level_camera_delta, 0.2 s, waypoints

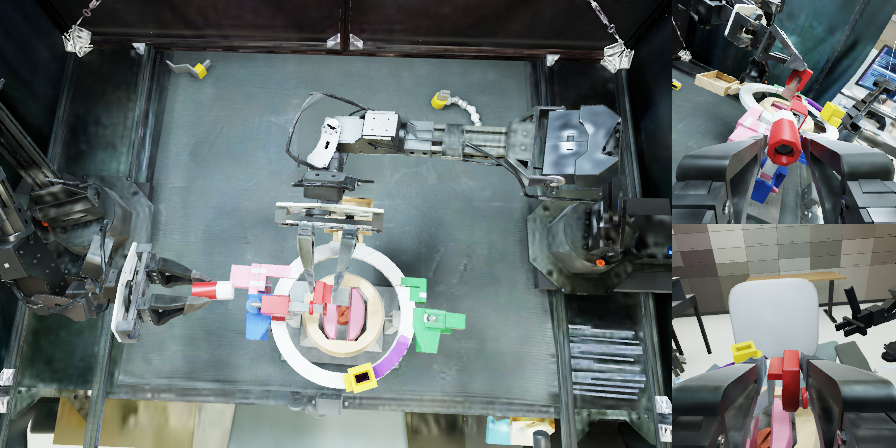R -20 709 111, -8 7 -99, -99 6 9, 24. L -198 760 111, 100 2 3, 4 -43 -90, 27. Camera 1008, 0 96 27, 100 0 0

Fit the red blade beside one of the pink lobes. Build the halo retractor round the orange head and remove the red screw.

R495490482494496505476 L492511486503508498473
